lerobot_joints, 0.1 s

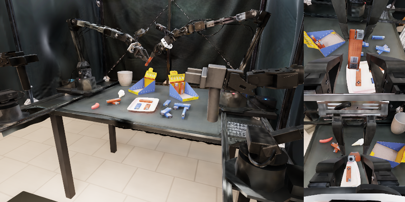R joints 0 -17 27 1 23 -1, 1 -25 275, -1 82 -57, 100 0 -1, 24. L joints 0 -12 28 4 19 -8, 1 8 250, 0 -81 -58, -100 -4 6, 45. Camera -979 -378 350, 89 33 -32, 35 -94 0
{"right_j1.pos": -0.2, "right_j2.pos": -16.9, "right_j3.pos": 27.2, "right_j4.pos": 1.1, "right_j5.pos": 23.3, "right_j6.pos": -0.8, "right_grip.pos": 40, "left_j1.pos": 0.2, "left_j2.pos": -11.5, "left_j3.pos": 27.7, "left_j4.pos": 3.8, "left_j5.pos": 19.1, "left_j6.pos": -7.8, "left_grip.pos": 73}

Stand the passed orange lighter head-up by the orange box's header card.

{"right_j1.pos": -0.2, "right_j2.pos": -18.0, "right_j3.pos": 27.5, "right_j4.pos": 0.7, "right_j5.pos": 24.2, "right_j6.pos": -0.4, "right_grip.pos": 1, "left_j1.pos": 0.1, "left_j2.pos": -13.6, "left_j3.pos": 28.5, "left_j4.pos": 2.7, "left_j5.pos": 20.9, "left_j6.pos": -6.7, "left_grip.pos": 75}
